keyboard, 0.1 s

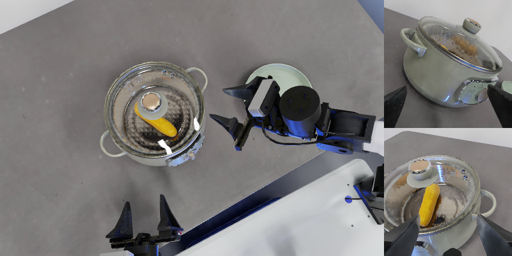R 59 599 193, -81 45 36, 47 14 87, 62. L -105 666 -11, -7 22 97, 88 -44 16, 88. Camera 809, 0 97 23, 100 0 0

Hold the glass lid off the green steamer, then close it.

R> a14 r2 w1 i1 q1 l1
